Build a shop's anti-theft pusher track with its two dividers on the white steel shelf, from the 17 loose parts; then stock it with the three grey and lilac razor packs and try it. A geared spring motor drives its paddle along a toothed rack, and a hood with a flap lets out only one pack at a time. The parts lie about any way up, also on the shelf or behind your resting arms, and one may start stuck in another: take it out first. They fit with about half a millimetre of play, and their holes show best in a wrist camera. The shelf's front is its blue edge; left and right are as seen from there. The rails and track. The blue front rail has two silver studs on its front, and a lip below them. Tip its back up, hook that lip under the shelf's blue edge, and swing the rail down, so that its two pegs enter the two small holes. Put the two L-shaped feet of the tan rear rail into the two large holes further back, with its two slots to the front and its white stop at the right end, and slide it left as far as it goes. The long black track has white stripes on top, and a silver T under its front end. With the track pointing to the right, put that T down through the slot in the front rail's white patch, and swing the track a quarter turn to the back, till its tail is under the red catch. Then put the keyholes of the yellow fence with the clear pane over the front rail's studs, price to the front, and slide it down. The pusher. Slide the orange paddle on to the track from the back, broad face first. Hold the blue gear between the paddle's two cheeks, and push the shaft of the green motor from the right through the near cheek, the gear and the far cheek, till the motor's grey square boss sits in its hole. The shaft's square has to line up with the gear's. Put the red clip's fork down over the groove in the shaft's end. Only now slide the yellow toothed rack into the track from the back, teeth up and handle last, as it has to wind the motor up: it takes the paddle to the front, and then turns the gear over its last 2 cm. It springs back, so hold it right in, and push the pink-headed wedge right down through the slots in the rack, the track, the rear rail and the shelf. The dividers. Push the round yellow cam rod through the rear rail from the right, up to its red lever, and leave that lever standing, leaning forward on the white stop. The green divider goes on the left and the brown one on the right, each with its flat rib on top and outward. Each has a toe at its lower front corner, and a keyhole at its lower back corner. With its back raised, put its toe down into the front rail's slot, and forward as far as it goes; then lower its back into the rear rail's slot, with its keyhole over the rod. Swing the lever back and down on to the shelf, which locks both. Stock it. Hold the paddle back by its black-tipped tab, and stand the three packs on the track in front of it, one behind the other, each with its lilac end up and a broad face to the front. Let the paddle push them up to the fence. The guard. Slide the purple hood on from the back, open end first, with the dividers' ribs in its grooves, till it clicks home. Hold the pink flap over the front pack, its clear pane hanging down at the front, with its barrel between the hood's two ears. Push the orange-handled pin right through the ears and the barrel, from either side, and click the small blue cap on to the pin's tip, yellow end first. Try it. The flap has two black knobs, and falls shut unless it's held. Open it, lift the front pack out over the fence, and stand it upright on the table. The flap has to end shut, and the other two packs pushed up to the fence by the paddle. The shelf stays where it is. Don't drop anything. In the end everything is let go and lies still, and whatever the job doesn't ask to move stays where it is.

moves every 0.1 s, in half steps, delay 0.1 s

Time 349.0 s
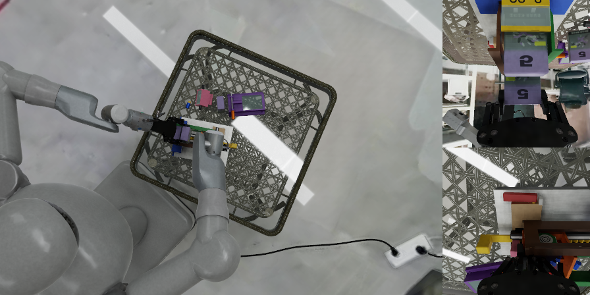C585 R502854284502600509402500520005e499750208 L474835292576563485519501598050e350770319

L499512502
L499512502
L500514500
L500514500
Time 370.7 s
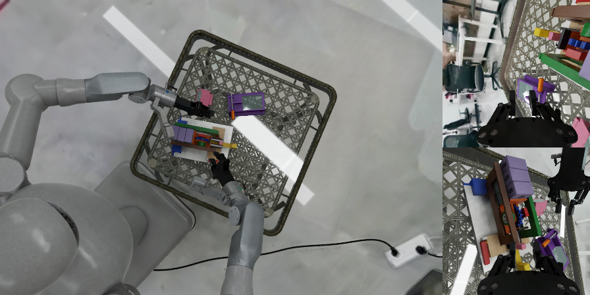C585 R501836273463557574543440567025e512758157 L497837309588541475455589487020e363789315

R501500487505530525500 L515512513472478505500
R501500487506530524500 L515512513472478505500
R501500487506528524500 L514514512472478505500
R499500489505528525500 L515512513472476505500
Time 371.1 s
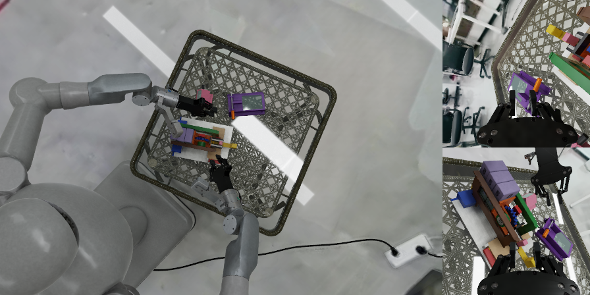C585 R502836271472548583566447553025e510761149 L500839312590539481456581461020e365793313

R502500489503530524500e488520465 L514514512469476505500
R499500489504530522500e488520465 L514514512469478505500
R499500489506530524500 L515516513472478505500
R498502487505528525500 L515514513472478505500
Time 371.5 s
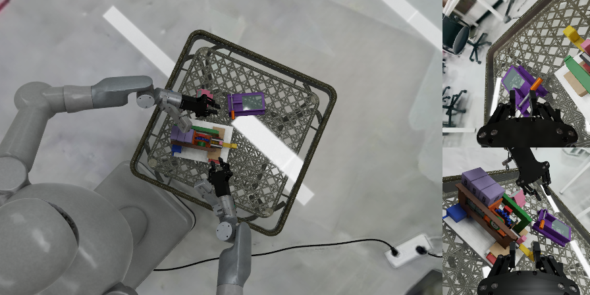C585 R503835269485540590586459532025e508764143 L503842315591540489463567435020e367797310

R501500487505530525500 L515514513472476505500
R501500487505530525500 L515514513472476505500
R498500487505528525500 L516514512470478503500
R499500489504528522500 L515514513469478505500
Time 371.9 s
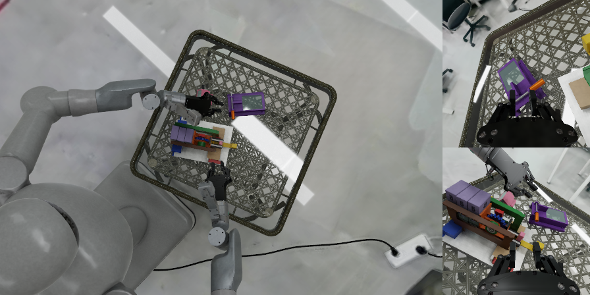C585 R504835266499536593596475510025e507766139 L506845318591541496474550417020e370800308

R498500490504530522500 L515516516471478506500
R498500490506530524500 L517514514472478505500
R498498490506528524500 L517516514470476503500e520524477
R499500489505528525500 L515518513470476503500e521524476
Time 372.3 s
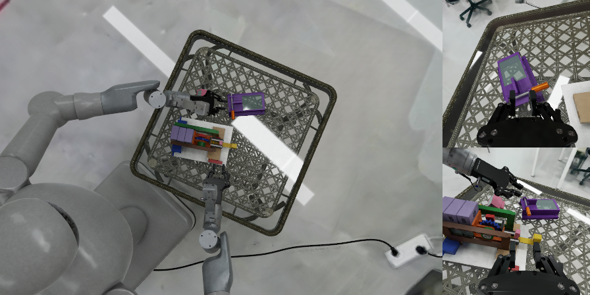C585 R505835264515533593599491488025e506767138 L509848321589545502487530406020e374803305

R497498495504516514500 L515522513469478505500
R493498499 L514520512472480505500
R496498502 L511512509483486501500
R496498502 L507512504489492501500
